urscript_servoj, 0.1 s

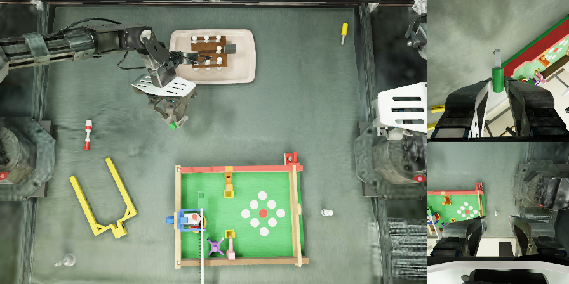R joints -2 -32 9 1 112 89, 0 -297 338, -1 0 -100, 0 -100 0, 35. L joints 30 18 15 -42 68 -12, 73 70 89, -58 -24 -78, -32 -81 49, 14. Camera -116 -4 858, 18 -2 -98, 0 -100 2
servoj([-0.0262, -0.5515, 0.1526, 0.0135, 1.9610, 1.5525]) # right
rq_move(79) # right
servoj([0.5194, 0.3063, 0.2649, -0.7341, 1.1881, -0.2018]) # left
rq_move(187) # left

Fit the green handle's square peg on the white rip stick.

rq_move(75) # right
servoj([0.4652, 0.3559, 0.1827, -0.8323, 1.2811, -0.3612]) # left
rq_move(255) # left
